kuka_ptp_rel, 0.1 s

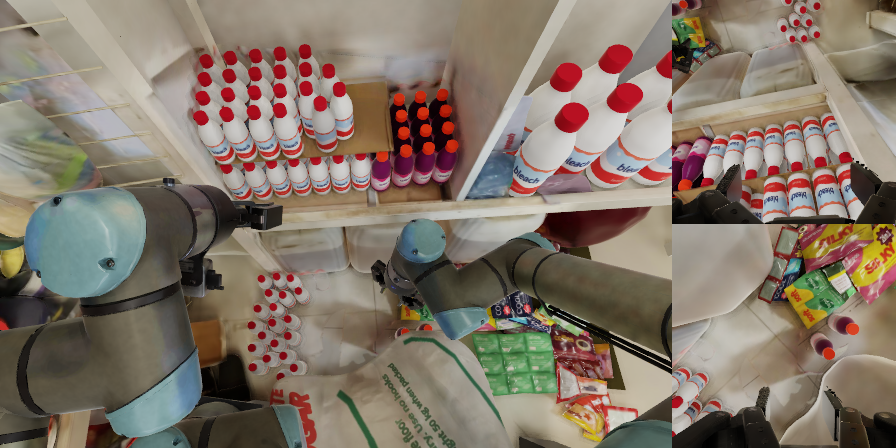R joints 124 -56 115 -147 -82 -112, 340 54 345, -12 8 -99, -56 -83 0, 46. L joints -75 -52 -130 -61 82 15, 374 308 738, 48 0 -88, 1 100 1, 87. Camera 167 103 1252, 35 11 -93, 12 -99 -7

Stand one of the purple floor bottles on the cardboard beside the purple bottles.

R: PTP_REL {A1 -0.70, A2 3.15, A3 -0.68, A4 0.72, A5 0.89, A6 -8.14}
R: GRIP(45.6)
